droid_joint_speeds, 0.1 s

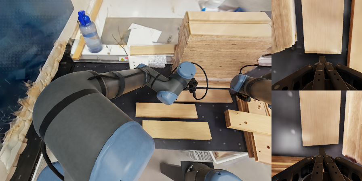R joints -112 -109 -118 -36 96 -113, 463 -602 33, 16 5 -99, 99 1 16, 0. L joints -128 -122 -97 -42 93 51, 459 -199 34, 16 -5 -99, -99 -1 -16, 0. Camera 78 4 742, 48 4 -87, 5 -100 -1

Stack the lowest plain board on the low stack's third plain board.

[0.00, -0.05, -0.01, 0.07, 0.00, 0.00, 1.00, 0.00, -0.03, -0.02, 0.04, 0.00, 0.00, 1.00]
